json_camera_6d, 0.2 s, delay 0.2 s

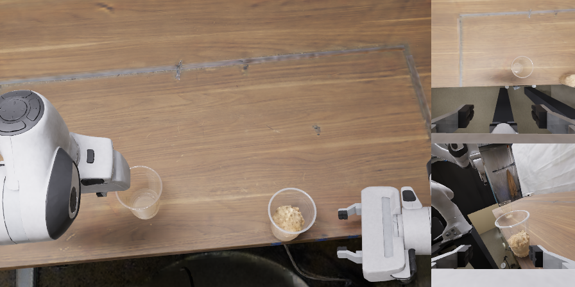R 250 174 1046, -95 8 32, 18 -70 70, 78. L -234 80 881, 0 42 91, 100 -6 3, 78. Camera 1145, 0 -43 -90
{"right": {"position": [0.250, 0.174, 1.046], "rotation": [-0.275, -0.713, -0.645, 0.176, -0.696, 0.696], "gripper": 0.078}, "left": {"position": [-0.234, 0.080, 0.881], "rotation": [-0.069, -0.907, 0.416, 0.998, -0.063, 0.027], "gripper": 0.078}}

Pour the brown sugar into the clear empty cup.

{"right": {"position": [0.251, 0.179, 1.064], "rotation": [-0.166, -0.577, -0.800, 0.287, -0.804, 0.520], "gripper": 0.078}, "left": {"position": [-0.234, 0.080, 0.881], "rotation": [-0.069, -0.907, 0.416, 0.998, -0.063, 0.027], "gripper": 0.078}}
